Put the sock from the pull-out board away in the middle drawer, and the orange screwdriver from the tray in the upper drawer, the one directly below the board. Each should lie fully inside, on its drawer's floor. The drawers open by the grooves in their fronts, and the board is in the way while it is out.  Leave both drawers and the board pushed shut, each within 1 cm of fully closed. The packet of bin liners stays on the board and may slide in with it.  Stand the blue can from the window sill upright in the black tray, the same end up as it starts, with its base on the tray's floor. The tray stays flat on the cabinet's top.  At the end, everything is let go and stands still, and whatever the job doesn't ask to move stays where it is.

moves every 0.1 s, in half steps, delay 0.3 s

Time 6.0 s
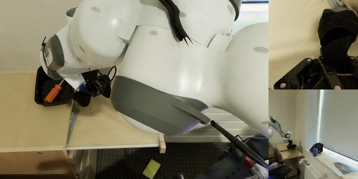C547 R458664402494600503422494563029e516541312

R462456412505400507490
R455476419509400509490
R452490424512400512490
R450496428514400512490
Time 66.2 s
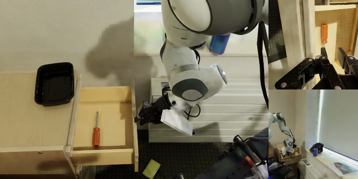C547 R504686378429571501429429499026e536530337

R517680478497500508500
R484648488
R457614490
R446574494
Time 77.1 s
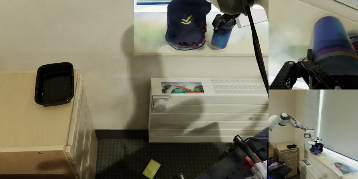C547 R595646473492595532406503466074e557532356

R344470348495484505490
R325474366495482503490
R318474385497482504490
R320474402497484504490e509442408
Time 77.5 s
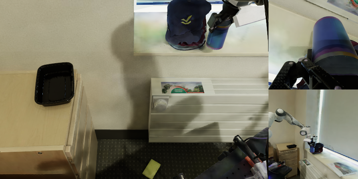C547 R580639456489595530408502460074e553519341

R325476410497484504490e509454421
R330476415497486504490
R329476421497486504490
R327478425499486504490
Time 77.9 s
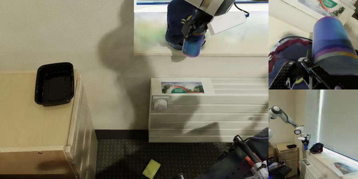C547 R554637445486595528412502452074e550513329

R326482431500484502490
R327484437500484502490
R325484449498486502490
R326486459500486500490
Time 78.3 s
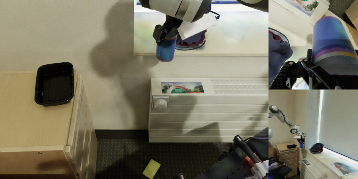C547 R526635435483595527417501444074e547511321

R325492469498486498490
R324498473499486496490
R321504480499486494490
R320508484499486494490
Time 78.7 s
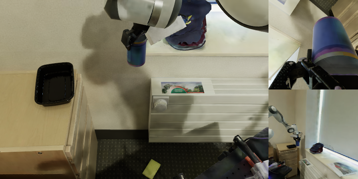C547 R498632427478594525423499437074e541512315

R318510490499484494490
R317512494499484494490
R316512500499484494490
R316512502499486494490
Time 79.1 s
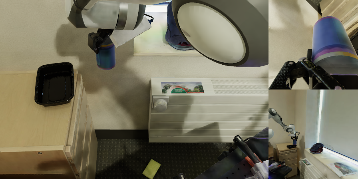C547 R470632422475594523429498430074e532519313

R323526507499486494490
R331538508501486494490
R363566511501490492490
R393590511501494492490
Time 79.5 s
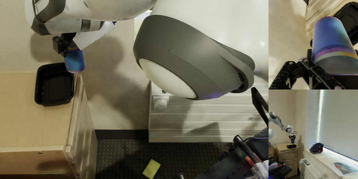C547 R438633418473594520437498423074e521533315

R432594512501498492490
R458586512499500494490
R479554509
R487522504
